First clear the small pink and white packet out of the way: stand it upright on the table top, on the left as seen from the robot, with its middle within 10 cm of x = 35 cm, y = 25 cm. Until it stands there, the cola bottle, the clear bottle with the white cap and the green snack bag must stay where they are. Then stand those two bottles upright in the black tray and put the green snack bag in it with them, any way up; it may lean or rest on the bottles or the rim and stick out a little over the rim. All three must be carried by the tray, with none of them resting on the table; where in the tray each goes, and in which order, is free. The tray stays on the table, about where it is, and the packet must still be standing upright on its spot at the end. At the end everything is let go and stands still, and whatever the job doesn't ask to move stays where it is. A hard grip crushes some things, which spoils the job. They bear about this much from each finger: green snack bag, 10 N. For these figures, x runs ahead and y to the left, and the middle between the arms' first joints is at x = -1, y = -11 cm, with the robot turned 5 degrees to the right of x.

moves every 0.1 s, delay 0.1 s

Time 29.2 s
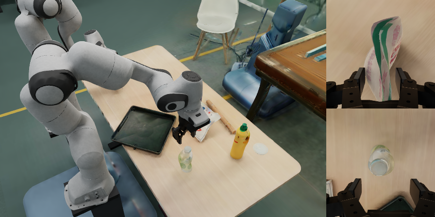C543 R527722438500600499416499446061e424609406 L422755594523597507471514405038e371609529

L504500497
L503500498
hold
hold
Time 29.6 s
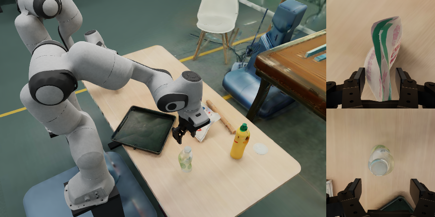C543 R527722438500600499416499446061e424609406 L423755593524597507471514405038e371609529

hold
hold
R502508500 L499500500500500500523
R504515501 L500500500500500500523
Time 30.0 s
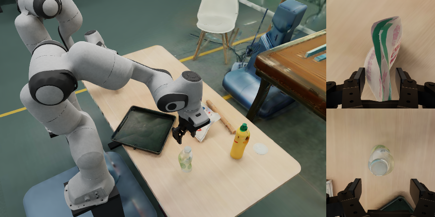C543 R527722438500600499416499446061e424609406 L423755593524597507471514405038e371609529

R506524502 L500500500500500500523
R509532503 L500501500500500500517
R510537503 L499501499500500500508
R510539503 L499501499
